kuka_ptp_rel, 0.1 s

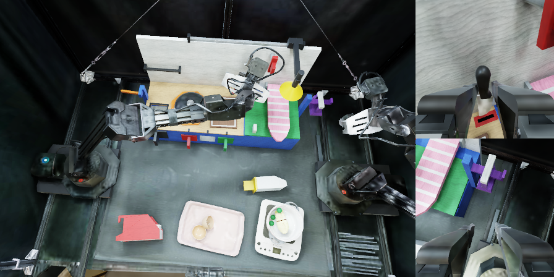R joints -51 -57 39 -9 78 20, 150 -382 275, 48 18 -86, 32 -95 -1, 25. L joints 14 39 -36 61 65 -68, 318 -85 236, 87 -18 -45, -29 -94 -19, 15. Camera -230 26 990, 38 1 -93, 6 -100 1

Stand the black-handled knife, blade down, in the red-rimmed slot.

R: GRIP(25.9)
L: PTP_REL {A1 -0.02, A2 0.04, A3 -0.08, A4 -0.02, A5 0.03, A6 0.04}
L: GRIP(0.0)
